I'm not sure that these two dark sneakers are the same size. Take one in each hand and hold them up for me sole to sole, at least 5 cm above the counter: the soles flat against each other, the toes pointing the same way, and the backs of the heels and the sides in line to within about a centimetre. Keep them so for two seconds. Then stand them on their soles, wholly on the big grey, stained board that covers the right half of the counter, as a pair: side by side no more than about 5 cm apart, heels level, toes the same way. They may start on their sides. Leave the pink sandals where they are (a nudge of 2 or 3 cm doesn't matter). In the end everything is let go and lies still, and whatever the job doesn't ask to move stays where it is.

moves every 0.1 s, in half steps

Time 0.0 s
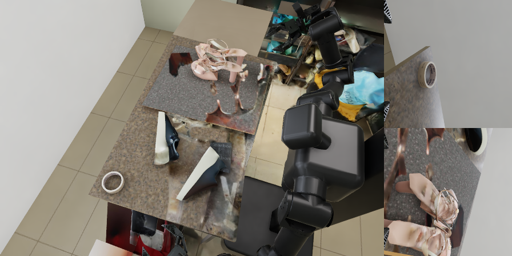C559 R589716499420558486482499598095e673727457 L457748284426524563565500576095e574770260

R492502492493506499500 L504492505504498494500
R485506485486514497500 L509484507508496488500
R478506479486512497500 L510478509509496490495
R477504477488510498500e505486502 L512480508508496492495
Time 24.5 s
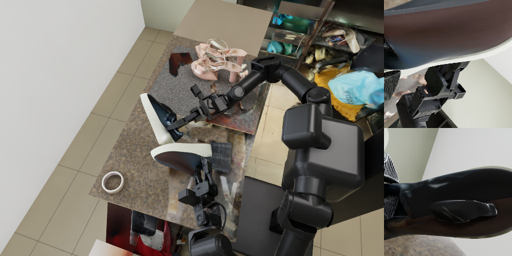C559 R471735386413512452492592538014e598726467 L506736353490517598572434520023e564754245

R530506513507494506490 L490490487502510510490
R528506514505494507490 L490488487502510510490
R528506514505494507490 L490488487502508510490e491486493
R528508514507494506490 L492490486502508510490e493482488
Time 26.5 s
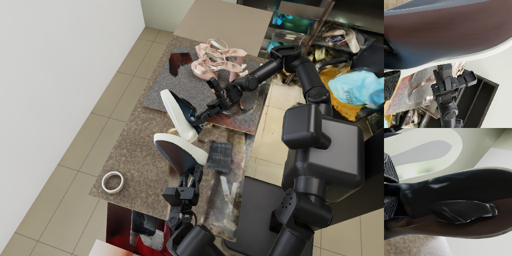C559 R498735392427503432457575550014e621717476 L500733348521517596592463486023e551742243

R524502511505496507490 L489494505502510510490
R523502512505496507490 L490494507502510510490
R526504510506494508490 L491494508503512512490
R526504510506492508490 L491492508504512514490
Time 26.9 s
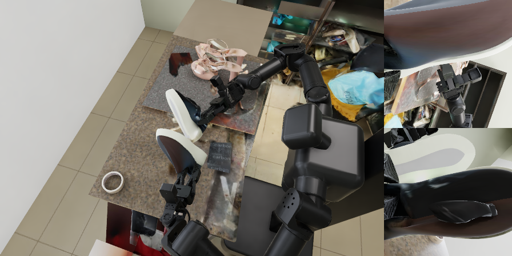C559 R504735393431502428449569551014e625715476 L499733348528519594593471478023e547740245

R528504510505492507490 L491494508504512514490
R518504512504498505490 L492494508502508510490
R517502510505496507490 L494494511502510510490
R525502507506492508490 L496494515503514512490
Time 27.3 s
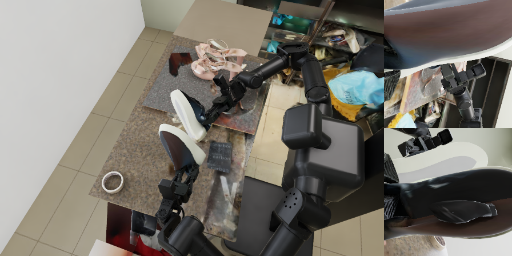C559 R509735393435501424442563551014e628713477 L498733350535521591593478470023e543740248

R526502510508494508490 L495494518504514514490
R523502512508494508490 L496494515502512514490
R525500507507492510490 L496494517501514513490
R521500508507494510490 L500494520504514514490
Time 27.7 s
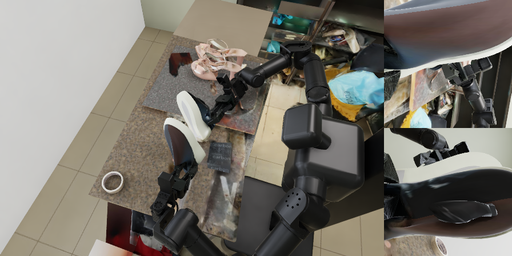C559 R515735394441502419434555550014e631712477 L498732353542524587591488460023e539739253

R519500509506494508490 L500494520504512514490
R518500505505494507490 L500494515503512512490
R509500507 L498494512503508507490
R508498508504498505490 L498496512501508508490
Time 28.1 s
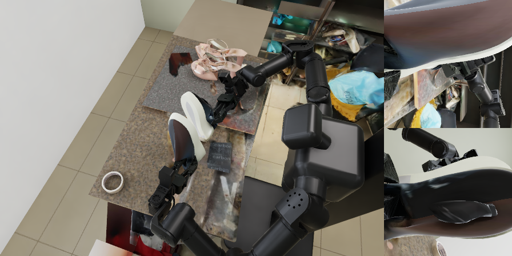C559 R518736394444503417429550549014e632711477 L499732355547527584588495453023e536739256

R512496503506494508490 L499498513502510510490
R511496504504494509490 L502496514502510510490
R507496506503496507490 L501496513501510508490e486486508
R507496506502498506490 L501496513501508508490e487482506
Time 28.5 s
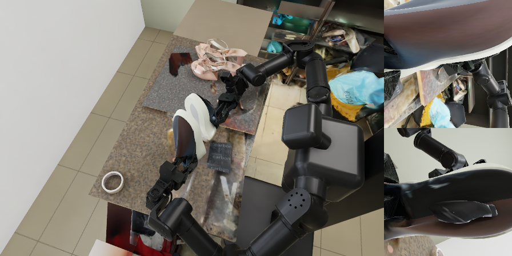C559 R521736394449504414424544547014e633711477 L499732357551530580584501446023e533737259

R507496506502498506490 L498496510501506506490
R506494504 L499498509502504506490
R503494503502500504490 L500496511502504506490
R503494501 L502498510
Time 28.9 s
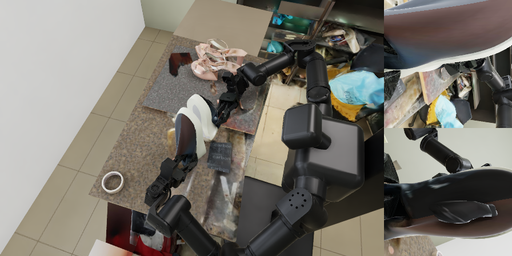C559 R523736394451505413421541547014e634710477 L500732359553532579582504443023e532736260

R503494501500500504490 L502496510503504503490e495486498
R504494500500498504490 L501498508e494482496
R503496503 L498500505499502503490
R502498504500500500490 L499498507500502504490
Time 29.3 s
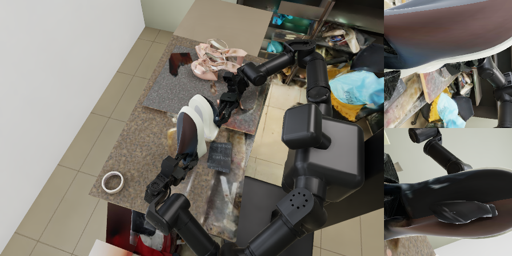C559 R524735393453504412420538545014e634710477 L501732360554533577581505441023e531734260

R503498503501500502490 L499496509
R503496501 L501496508503502503490
R503494501499500503490 L501496508503504503490
R503496501501500502490 L501496508e493484499
